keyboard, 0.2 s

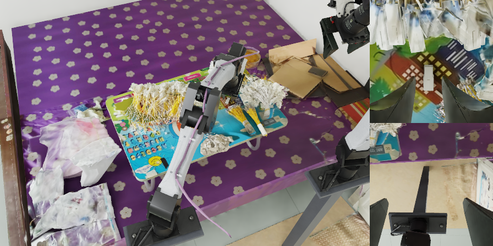R 482 675 836, -15 90 41, 95 2 31, 87. L 169 954 901, 17 89 42, 93 0 -38, 29. Camera 977, 0 78 63, 100 0 0

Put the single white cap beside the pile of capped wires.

L> a3 r24 s6
